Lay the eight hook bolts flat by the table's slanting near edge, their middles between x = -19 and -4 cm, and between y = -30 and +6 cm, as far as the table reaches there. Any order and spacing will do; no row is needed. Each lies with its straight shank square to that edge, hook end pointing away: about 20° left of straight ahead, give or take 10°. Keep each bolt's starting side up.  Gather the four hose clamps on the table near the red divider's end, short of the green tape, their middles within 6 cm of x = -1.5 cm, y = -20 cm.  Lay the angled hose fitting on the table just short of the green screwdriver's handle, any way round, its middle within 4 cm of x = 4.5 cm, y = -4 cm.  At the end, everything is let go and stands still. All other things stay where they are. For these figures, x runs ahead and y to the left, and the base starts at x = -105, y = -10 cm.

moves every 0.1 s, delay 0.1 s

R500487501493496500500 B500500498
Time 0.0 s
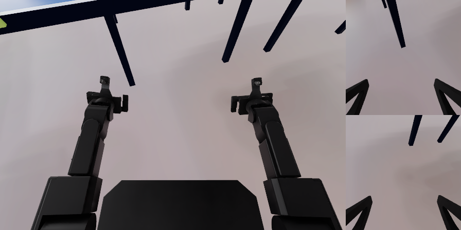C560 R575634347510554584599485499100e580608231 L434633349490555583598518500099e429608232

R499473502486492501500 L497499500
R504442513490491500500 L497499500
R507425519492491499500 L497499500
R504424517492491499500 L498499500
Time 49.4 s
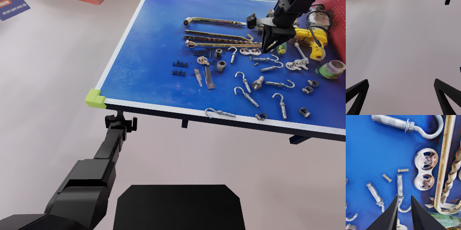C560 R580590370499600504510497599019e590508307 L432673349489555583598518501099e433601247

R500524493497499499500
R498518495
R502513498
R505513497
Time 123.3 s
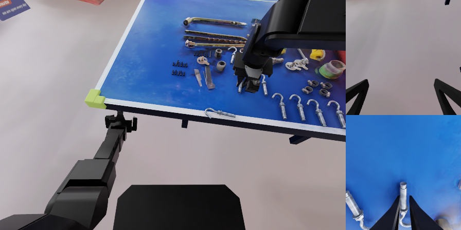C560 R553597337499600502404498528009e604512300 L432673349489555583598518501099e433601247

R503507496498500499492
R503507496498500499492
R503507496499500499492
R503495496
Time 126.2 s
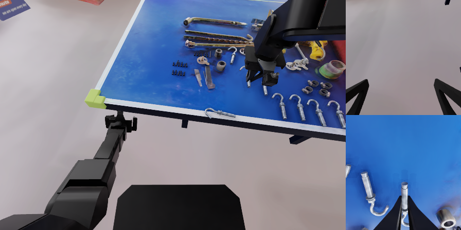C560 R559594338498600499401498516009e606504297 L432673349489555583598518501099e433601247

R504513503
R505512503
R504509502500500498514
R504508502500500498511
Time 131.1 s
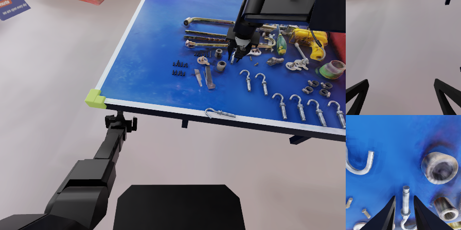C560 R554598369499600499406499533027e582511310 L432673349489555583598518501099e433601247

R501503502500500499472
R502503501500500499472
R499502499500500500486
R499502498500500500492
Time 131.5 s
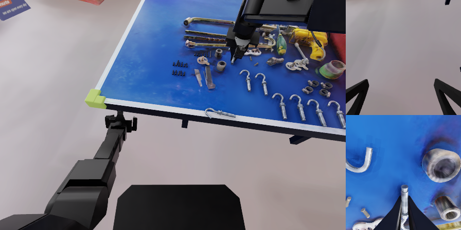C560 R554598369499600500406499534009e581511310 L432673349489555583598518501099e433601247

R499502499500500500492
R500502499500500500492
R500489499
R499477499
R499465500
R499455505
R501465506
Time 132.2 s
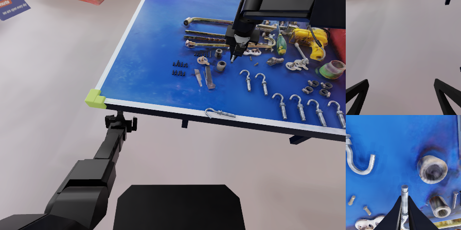C560 R552591368499600498405500532009e581508310 L432673349489555583598518501099e433601247

R504481504
R505493500
R504494500
R504494500
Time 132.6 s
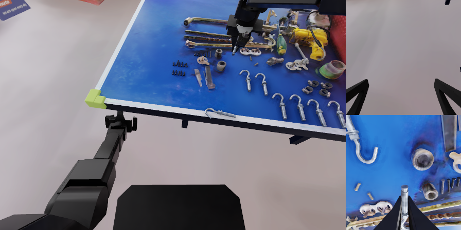C560 R552588369500600500405500532009e581505310 L432673349489555583598518501099e433601247

R504494500
R503494501
R502493502
R500494502
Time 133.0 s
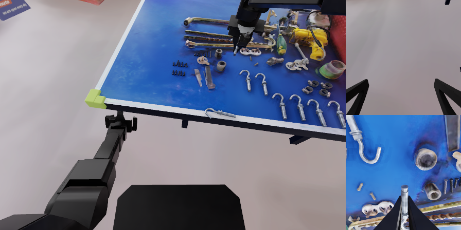C560 R553587369500600500405500532009e582504310 L432673349489555583598518501099e433601247

R500496501
hold
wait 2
R500499488500498501492
R499500476500497501492
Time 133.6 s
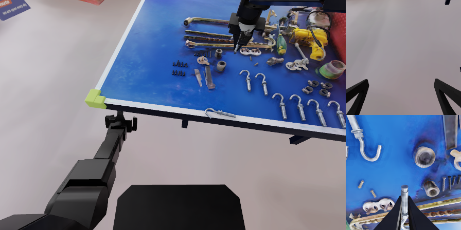C560 R553587369501600501405500532009e584503309 L432673349489555583598518501099e433601247

R497500465499496502492
R491499461499495502492
R487496463499495503492
R486496463499495503492
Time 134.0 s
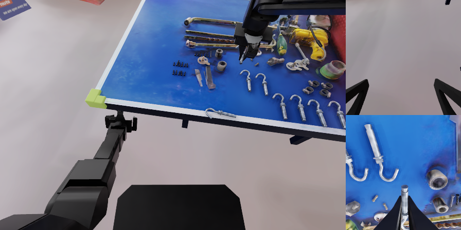C560 R555588355502600500404502529009e593503305 L432673349489555583598518501099e433601247

R489496463499496503492
R490497460499495503492
R491498472500496502492
R490500470499496503492
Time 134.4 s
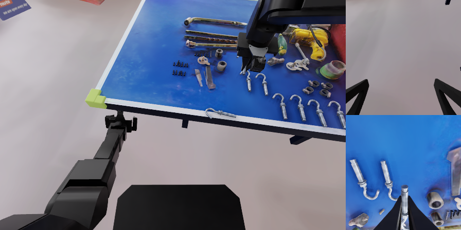C560 R554586342502600501403501525009e601503300 L432673349489555583598518501099e433601247

R491501466499497502492
R492503461498496502492
R491508458497495503492
R491509457497495503492
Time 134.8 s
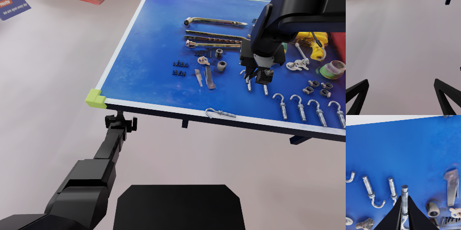C560 R553586331501600503402501522009e606504297 L432673349489555583598518501099e433601247

R493512463497495502492e509510495
R493516470497494502492e504508498
R496518481498495501492
R498521484497497500492
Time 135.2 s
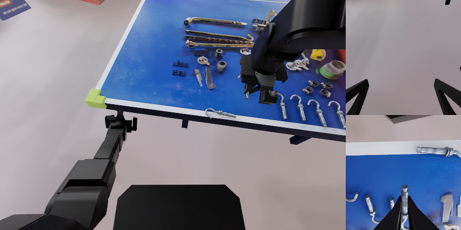C560 R551589321499600502401499515009e609508296 L432673349489555583598518501099e433601247

R500523488497499500492
R499521492
R499517495e496505504
R501515497e495502504
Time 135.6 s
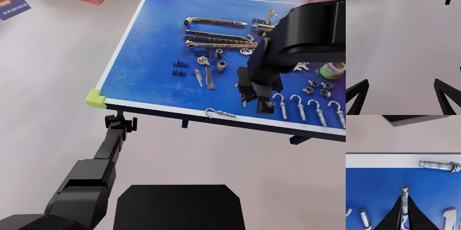C560 R551595319498600502401498514009e609510296 L432673349489555583598518501099e433601247

R501511497
R499507502
R499506501499501500514
R499505500499501500511
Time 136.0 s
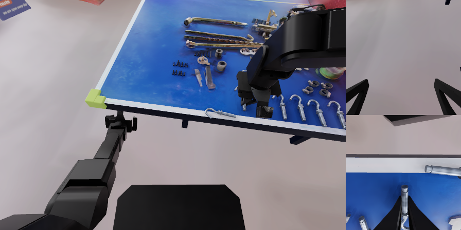C560 R552597318499600501401499514014e609510296 L432673349489555583598518501099e433601247

R500505500499501500509
R499505499
R499504499
R499505499
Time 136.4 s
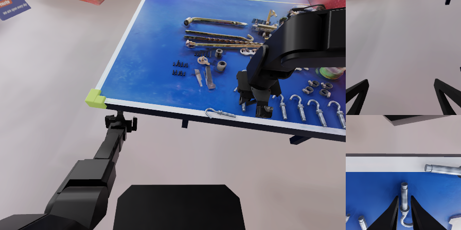C560 R552597319499600501401499515018e609510296 L432673349489555583598518501099e433601247

R499494498
R499482497
R493472497500492500505
R487466498502483501505
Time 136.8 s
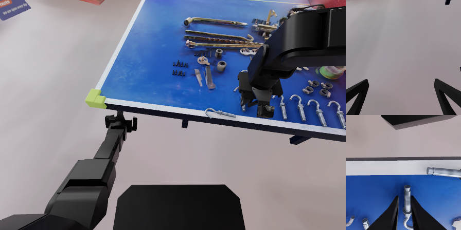C560 R551594316499600496401499514020e608508296 L432673349489555583598518501099e433601247

R481473493504480500500
R477484485503482499500
R480491486502485499500e483486509
R483492490502487500500e485488507
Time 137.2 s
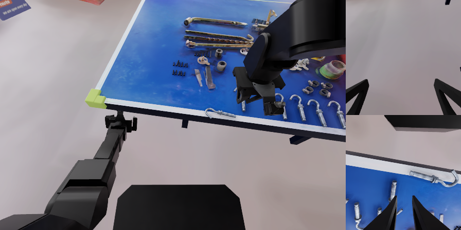C560 R544588312499600497400499491023e603500298 L432673349489555583598518501099e433601247

R486493493502490500500
R486495492502490500500
R487496494502491500500
R490496495502492500500
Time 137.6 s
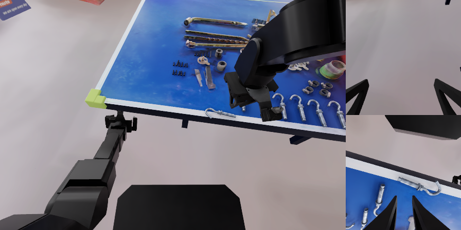C560 R539587309499600497402499481023e599498301 L432673349489555583598518501099e433601247

R494495499503494500500
R497495501503476500500
R498495503503456500500
R507494500502452496500
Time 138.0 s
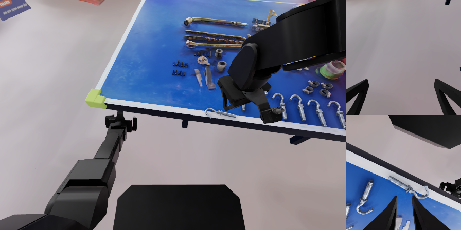C560 R536586309497600498415497448023e596494301 L432673349489555583598518501099e433601247

R506497499502452497500e504488494
R506498502502454498500e512501494
R502500502500456501500
R504504507501477500500
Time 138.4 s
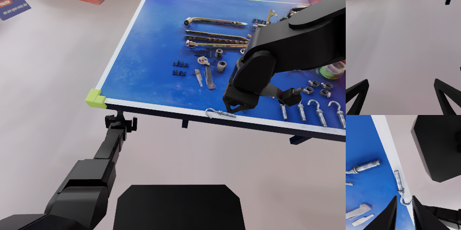C560 R536586306499600498474498403023e596488300 L432673349489555583598518501099e433601247

R505506508502497499500e512517499
R501505505e517524498
R496508500500501503500
R499504503
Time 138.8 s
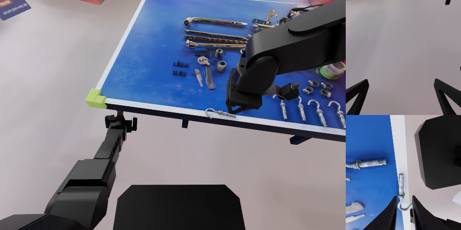C560 R538589306501600497477498403023e599493299 L432673349489555583598518501099e433601247

R498499506e508512498
R498499505e508512498
R497500503
R499498504
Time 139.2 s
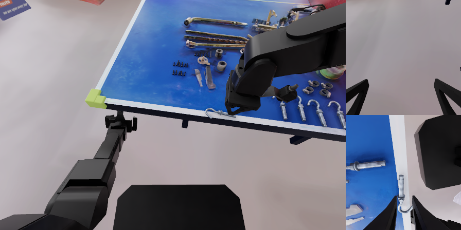C560 R537590307502600498477498403023e600496299 L432673349489555583598518501099e433601247

R498498504
R499498504
R499499502
hold
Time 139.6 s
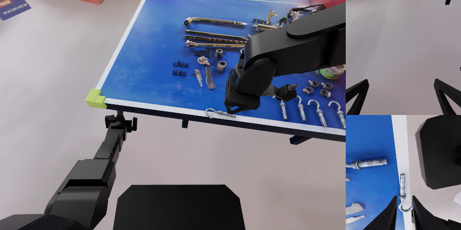C560 R537589308501600499477500403023e600496299 L432673349489555583598518501099e433601247

hold
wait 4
R501508500
R502517501
R503521499e508529500
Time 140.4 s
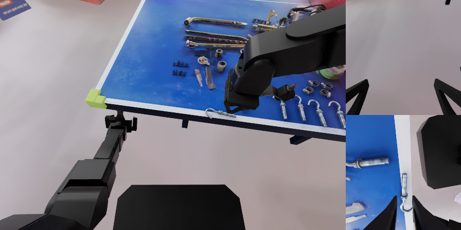C560 R537591309500600501477500403023e601499299 L432673349489555583598518501099e433601247

R503519499e510532499
R499513498499502502500
R500507502
R499504502e505514498
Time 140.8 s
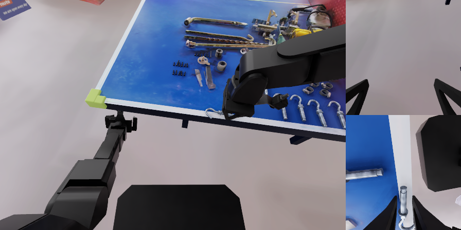C560 R538598308501600500477500403023e604508299 L432673349489555583598518501099e433601247

R499506500e506518497
R498504498498501501477
R499502498499500500477
R501502499499501499490
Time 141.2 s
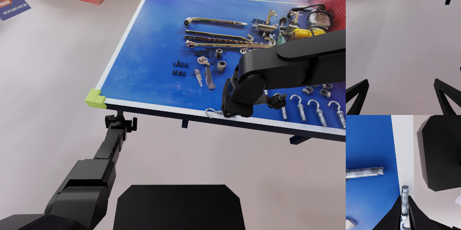C560 R537598309500600500477500403009e605511298 L432673349489555583598518501099e433601247

R500502498499500499492
R500502498499500500492
R500502498499500500492
R500489498
R500477498
R499466499
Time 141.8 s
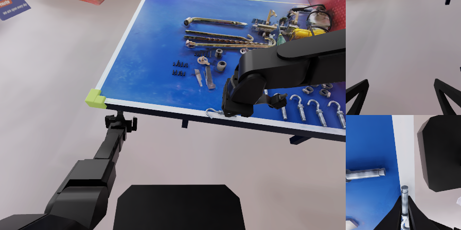C560 R538597308502600499476499403009e606510298 L432673349489555583598518501099e433601247

R497459502
R496471500
R496485498
R497493496
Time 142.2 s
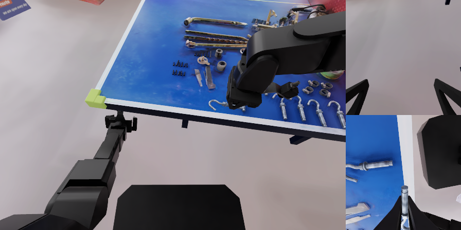C560 R538588309501600500476501403009e607506296 L432673349489555583598518501099e433601247

R498493497
R498493497
R498494499
R499496500
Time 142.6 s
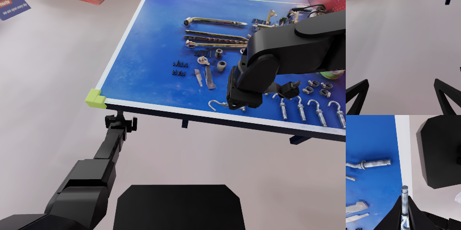C560 R538587309501600500477500403009e607505296 L432673349489555583598518501099e433601247

R499498499
hold
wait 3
R500499500500522500492
R500499501500544500492
